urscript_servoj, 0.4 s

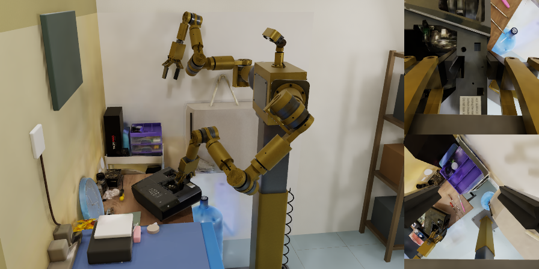R joints 1 96 128 -97 -77 136 -20, 478 -429 520, 29 2 -96, -65 -72 -21, 91. L joints 47 76 -41 -92 -44 81 -11, 435 109 94, 15 -49 -86, -84 -52 15, 35. Camera 510 1777 972, -10 -93 -34, -99 10 0
servoj([0.0210, 1.6704, 2.2279, -1.6948, -1.3354, 2.3763, -0.3483]) # right
rq_move(0) # right
servoj([0.8146, 1.3317, -0.7226, -1.6108, -0.7762, 1.4207, -0.1982]) # left
rq_move(157) # left

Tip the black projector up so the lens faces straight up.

servoj([0.7421, 1.3290, -0.7957, -1.5343, -0.9269, 1.4489, -0.1778]) # left
rq_move(255) # left
